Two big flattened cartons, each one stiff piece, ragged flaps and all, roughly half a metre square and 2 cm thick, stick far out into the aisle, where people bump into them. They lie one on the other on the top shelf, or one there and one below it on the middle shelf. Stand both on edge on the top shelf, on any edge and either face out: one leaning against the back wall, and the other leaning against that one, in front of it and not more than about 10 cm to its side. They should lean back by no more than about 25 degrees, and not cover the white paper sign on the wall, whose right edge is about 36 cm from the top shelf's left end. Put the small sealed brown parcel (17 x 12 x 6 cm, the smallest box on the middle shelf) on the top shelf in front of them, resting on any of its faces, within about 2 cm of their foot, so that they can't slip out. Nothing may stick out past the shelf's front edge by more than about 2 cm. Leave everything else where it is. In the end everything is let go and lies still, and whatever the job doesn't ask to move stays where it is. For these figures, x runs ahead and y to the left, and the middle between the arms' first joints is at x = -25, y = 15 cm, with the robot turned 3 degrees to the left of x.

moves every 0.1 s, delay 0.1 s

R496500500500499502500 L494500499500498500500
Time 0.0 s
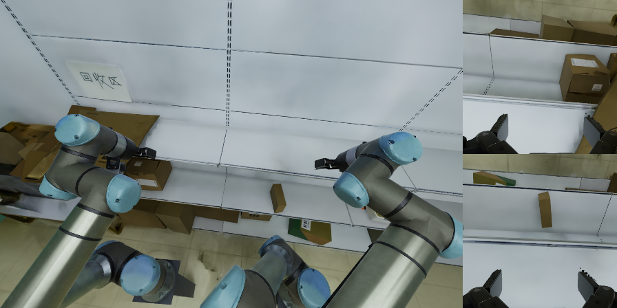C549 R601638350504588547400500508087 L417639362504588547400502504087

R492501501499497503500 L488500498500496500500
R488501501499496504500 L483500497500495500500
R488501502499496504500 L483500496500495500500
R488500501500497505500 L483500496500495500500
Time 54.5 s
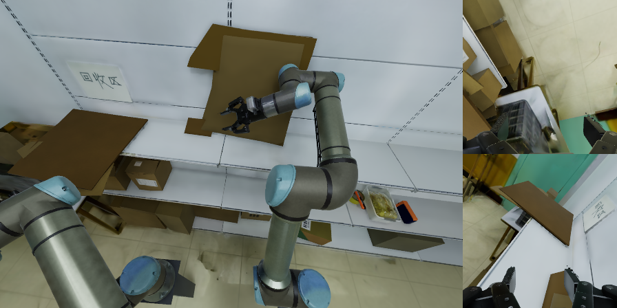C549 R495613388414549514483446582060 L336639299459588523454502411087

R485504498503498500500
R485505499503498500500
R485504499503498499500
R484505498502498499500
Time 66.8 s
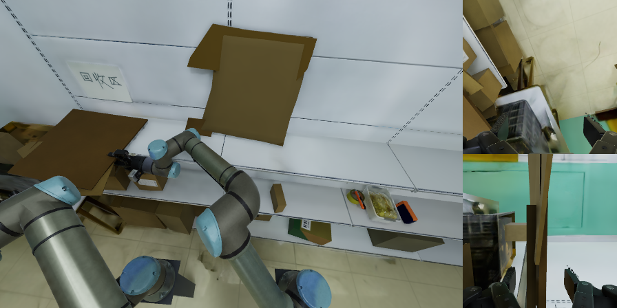C549 R363664379402500520500400500060 L336639299459588523454502411087

R488503503
R489503502
R490503502
R491504501
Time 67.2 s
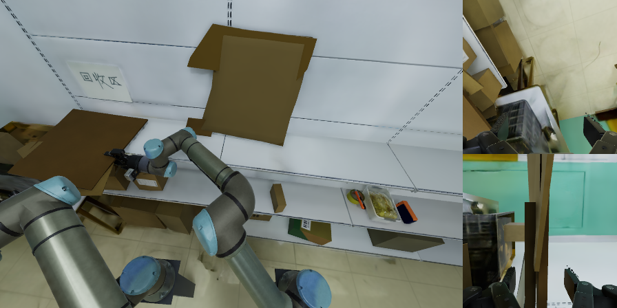C549 R359663380402500520500400500060 L336639299459588523454502411087

R492504501
R493504501
R494504502
R494504502
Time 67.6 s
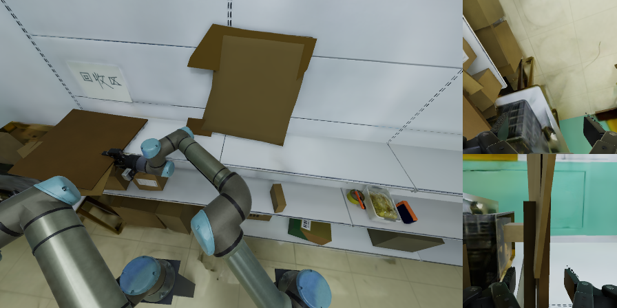C549 R356663380402500520500400500060 L336639299459588523454502411087

R495504501
R495504500
R496504501
R496504501
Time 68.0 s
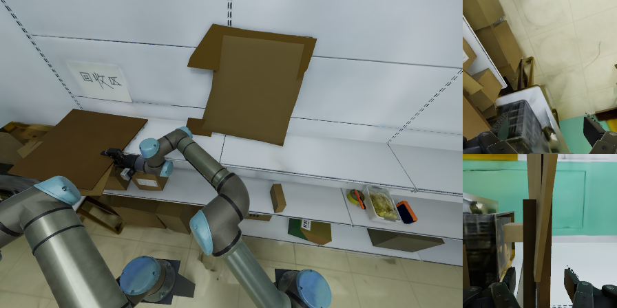C549 R355663380402500520500400500060 L336639299459588523454502411087

R496504501
R496504500
R496503501
R497504501
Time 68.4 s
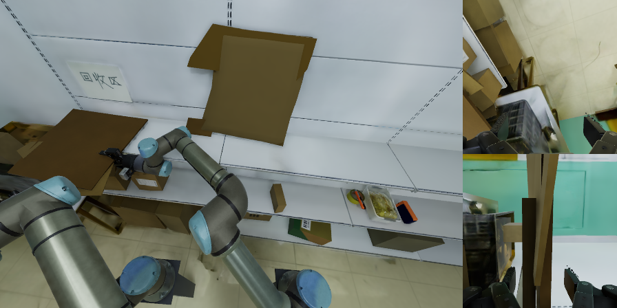C549 R353663381402500520500400500060 L336639299459588523454502411087

R497504501
R497504500
R497504500
R497504501
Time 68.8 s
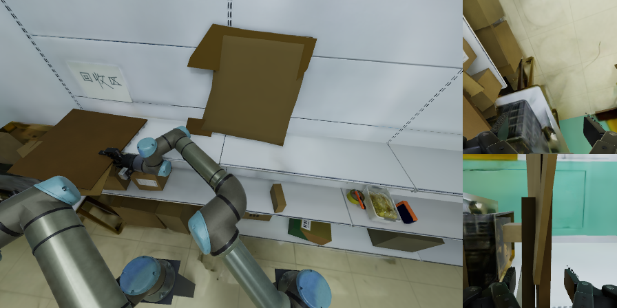C549 R353663381402500520500400500060 L336639299459588523454502411087

R497504501
R496504501
R497504500
R498504500500500500460
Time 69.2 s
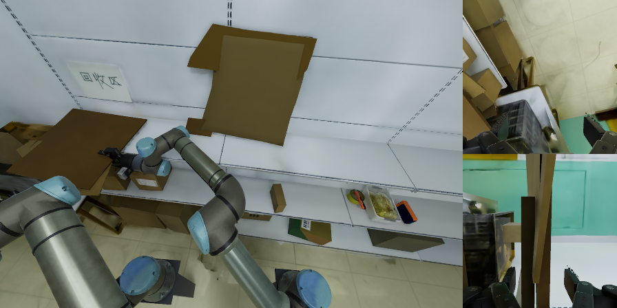C549 R352663381402500520500400500060 L336639299459588523454502411087

R499504500500500500460
R499504500500500500460
R500502500500500500460
R500503500500500500472
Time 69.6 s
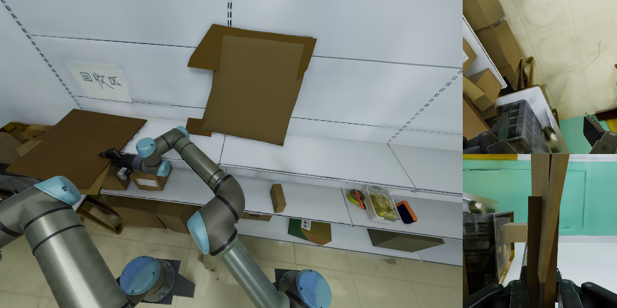C549 R351663381402500520500400500027 L336639299459588523454502411087

R500503500500500500474
R500500500500501500474
R500500500500501500474
hold
